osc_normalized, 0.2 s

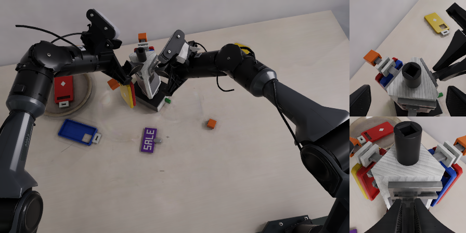R 494 -33 180, 47 63 -62, 80 -60 -2, 12. L 514 46 239, 41 -66 -63, -87 -49 -5, 79. Camera 116 11 764, 37 -8 -92, -21 -98 0

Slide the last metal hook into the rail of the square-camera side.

[-0.012, 0.017, 0.006, 0.001, 0.000, 0.008, 1.00, -0.107, 0.069, -0.062, 0.130, 0.011, -0.030, -0.60]
